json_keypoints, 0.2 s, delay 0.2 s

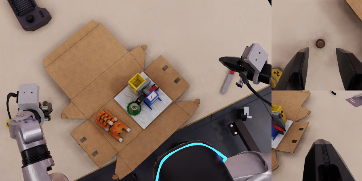R 259 -252 153, 72 54 -43, 59 -80 -1, 0. L 370 260 47, 42 -18 -89, -37 -93 1, 39. Camera 123 67 918, 20 -9 -98, -41 -91 0
{"right": {"points": [171.9, -317.3, 204.3, 252.7, -244.4, 152.7, 264.6, -260.5, 152.4]}, "left": {"points": [320.0, 281.6, 153.6, 359.1, 232.4, 47.2, 381.2, 287.2, 46.3]}}

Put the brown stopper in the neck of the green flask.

{"right": {"points": [171.9, -317.4, 204.0, 252.6, -244.3, 152.5, 264.6, -260.6, 152.2]}, "left": {"points": [327.2, 282.0, 136.1, 364.7, 233.5, 28.8, 388.5, 288.0, 28.9]}}
